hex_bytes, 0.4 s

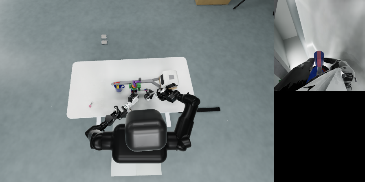R 104 1164 443, -48 39 78, -1 89 -46, 19, tips -17 122 198, -18 160 214, -29 117 165, -49 121 160, -70 124 156. L -11 1161 403, -1 51 86, 100 -3 3, 24, tips 19 108 206, 21 162 209, 30 114 158, 51 119 153, 72 125 149. Camera 1207, 1 94 35, 100 -1 0

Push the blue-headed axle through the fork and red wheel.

7B9803827800800800FFF800800800800800800800800800800800800800800800800800800800800800FFF800800800800800800800800800800800800800800800
